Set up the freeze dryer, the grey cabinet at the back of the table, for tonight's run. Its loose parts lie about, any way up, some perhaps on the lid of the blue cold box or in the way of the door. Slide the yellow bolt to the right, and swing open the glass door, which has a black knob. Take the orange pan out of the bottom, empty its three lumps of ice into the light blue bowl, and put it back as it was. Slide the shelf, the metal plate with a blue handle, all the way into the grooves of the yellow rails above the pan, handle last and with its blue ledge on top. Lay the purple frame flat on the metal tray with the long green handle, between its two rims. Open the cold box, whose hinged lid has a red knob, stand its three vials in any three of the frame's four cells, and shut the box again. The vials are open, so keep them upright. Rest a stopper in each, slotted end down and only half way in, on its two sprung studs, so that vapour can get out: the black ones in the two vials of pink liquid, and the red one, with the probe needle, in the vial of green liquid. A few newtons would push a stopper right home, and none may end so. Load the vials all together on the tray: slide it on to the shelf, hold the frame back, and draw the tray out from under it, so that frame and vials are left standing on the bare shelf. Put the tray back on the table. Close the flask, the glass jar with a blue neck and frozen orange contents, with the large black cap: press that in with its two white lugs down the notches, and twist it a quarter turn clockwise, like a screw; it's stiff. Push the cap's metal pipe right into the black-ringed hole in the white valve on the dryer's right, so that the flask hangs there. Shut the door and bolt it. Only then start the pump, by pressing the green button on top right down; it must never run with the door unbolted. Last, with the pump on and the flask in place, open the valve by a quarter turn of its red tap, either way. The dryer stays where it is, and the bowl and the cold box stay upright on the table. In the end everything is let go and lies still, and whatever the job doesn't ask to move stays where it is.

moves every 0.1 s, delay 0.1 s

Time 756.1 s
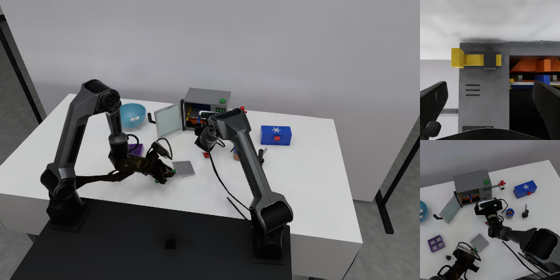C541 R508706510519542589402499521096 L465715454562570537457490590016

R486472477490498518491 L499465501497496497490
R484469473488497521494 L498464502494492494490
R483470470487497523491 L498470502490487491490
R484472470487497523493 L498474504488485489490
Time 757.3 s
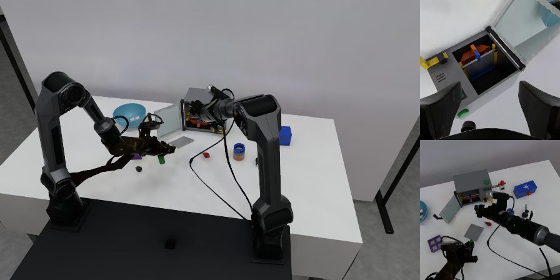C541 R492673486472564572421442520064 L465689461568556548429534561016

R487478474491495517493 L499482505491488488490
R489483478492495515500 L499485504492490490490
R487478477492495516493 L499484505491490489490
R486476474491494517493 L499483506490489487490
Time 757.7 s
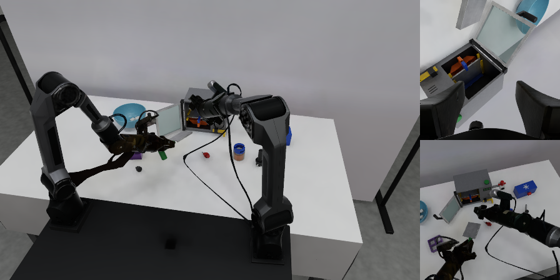C541 R489666481460563566430432522055 L465685462569552551427547551016

R488480477492495514500 L499485505492491489490
R487478475492493515493 L499482507492490488490
R485475473492491517493 L500479508491490486490
R488479478493493514500 L500482507493491488490
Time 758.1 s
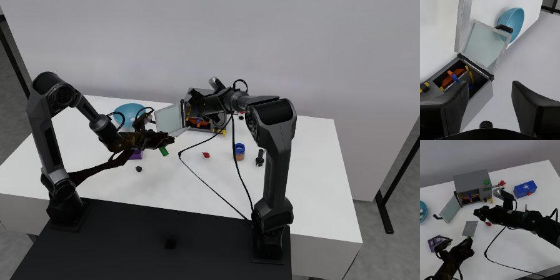C541 R486658475447560560440424523046 L465681463570548554430560538016

R486476475493492516500 L501481508492491487490
R484473473492491517500 L500479509492490486490
R487477477494492515500 L501481508493492488490
R485474475493490516500 L501480508492491486490
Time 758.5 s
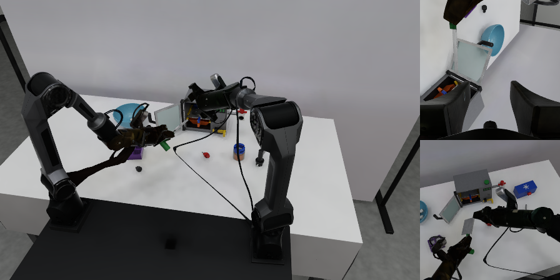C541 R482651468434555551450417525045 L465676465571543557436573525016

R484470473493489517500 L501478508491491485490
R487475477495491514500 L501481507493492488490
R487474479496491513500 L501479508492492486490
R488473480496491513500 L501478508491491484490
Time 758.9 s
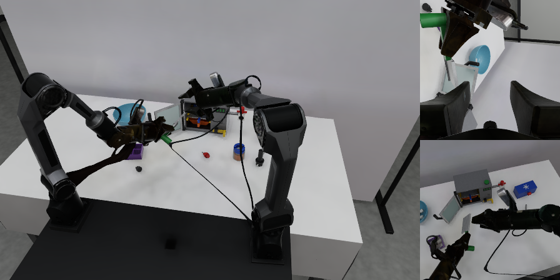C541 R479644462423548543460412526045 L465672467571538560444582514016

R491479485497493510500 L501474509489490481490
R494485489498495507500 L501472510488489479490
R496490494499497504500 L502472510488490479490
R497493495499498503500 L501472510488491479490
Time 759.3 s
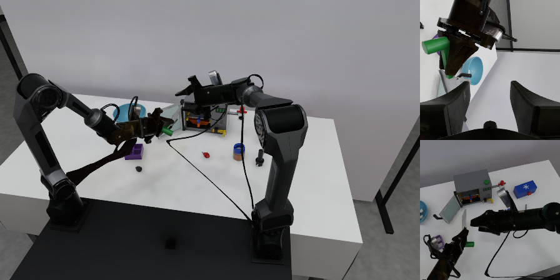C541 R477641459419544538464411527045 L465666469571530564463593497016

R498493496500498503500 L501473509488491479490
R498494496500498503500 L501473509488491479490
R498495496 L500473510488491479490
R499496497 L501472509488492479490
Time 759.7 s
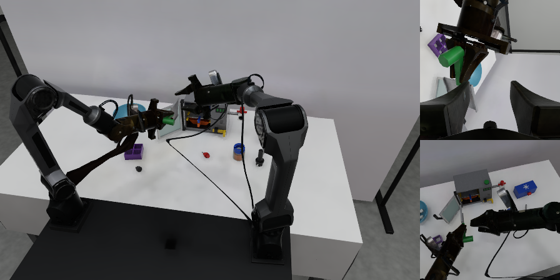C541 R477639459417542537466410527045 L465659472570523568485597482016

R499498499 L501479506492495485490
L501481505493496486490
L501482505493496487490
L501480506493496486490
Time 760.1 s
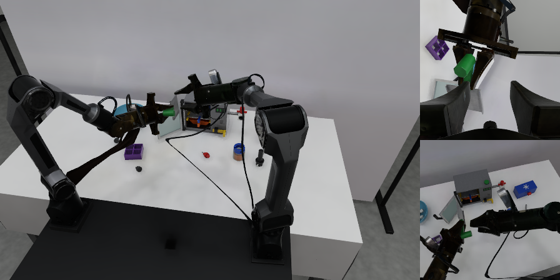C541 R477639458417542537466410527045 L465655474569519570502596472016

L501483505496497490490
L500485504496498491490
L500486503496498492490
L500484504496498491490
